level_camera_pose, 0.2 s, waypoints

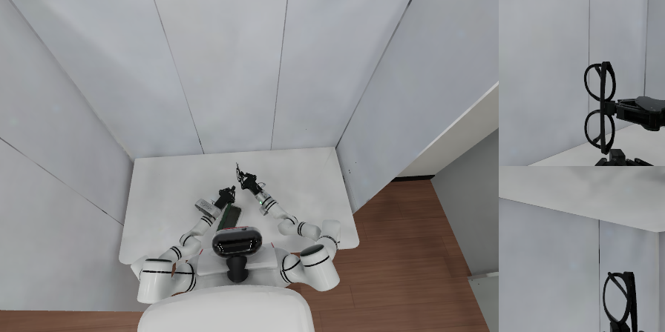R -49 1140 580, -65 -1 76, -76 3 -65, 5. L -89 1185 527, 55 12 83, 83 1 -55, 0. Camera 1363, -1 88 48, 100 1 0
R488785395435499576424503435005 L478796382555512583583501445000

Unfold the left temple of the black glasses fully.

R487785395435499576424503435000 L478796382554512583584501445000
